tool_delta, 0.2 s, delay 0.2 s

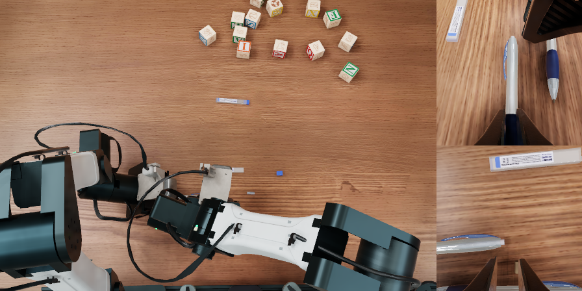R -5 876 161, 5 91 42, 99 0 -11, 18. L -92 883 182, 79 61 0, 2 -3 -100, 11. Camera 898, 0 95 32, 100 0 0

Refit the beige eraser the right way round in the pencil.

R495508505499500499499 L500500500500500500499
